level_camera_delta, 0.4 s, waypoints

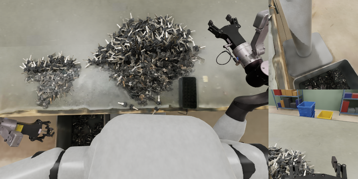R 337 552 356, -31 26 92, 95 2 32, 71. L -396 727 -85, 62 75 -22, -30 -3 -95, 23. Camera 788, 0 99 15, 100 0 0

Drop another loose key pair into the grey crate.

L500500500500500500513
